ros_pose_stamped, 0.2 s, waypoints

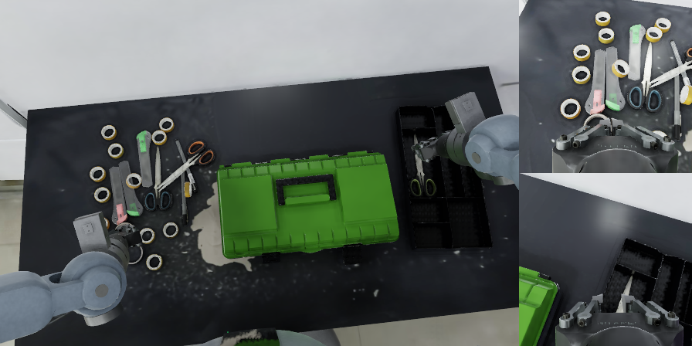R 457 -411 101, 36 4 -93, 28 -96 6, 26. L 351 254 67, 47 8 -88, 16 -99 0, 3. Camera 145 -18 1014, 30 -3 -95, -11 -99 0
right_pose: {position: {x: 0.4570, y: -0.4106, z: 0.1010}, orientation: {x: 0.972, y: 0.147, z: 0.182, w: 0.006}}
right_gripper: {position: 0.0260}
left_pose: {position: {x: 0.3508, y: 0.2536, z: 0.0665}, orientation: {x: -0.967, y: -0.078, z: -0.243, w: 0.020}}
left_gripper: {position: 0.0031}

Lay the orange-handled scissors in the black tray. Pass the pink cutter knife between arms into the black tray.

right_pose: {position: {x: 0.5124, y: -0.3695, z: 0.1208}, orientation: {x: 0.940, y: 0.267, z: 0.212, w: 0.003}}
right_gripper: {position: 0.0261}
left_gripper: {position: 0.0026}
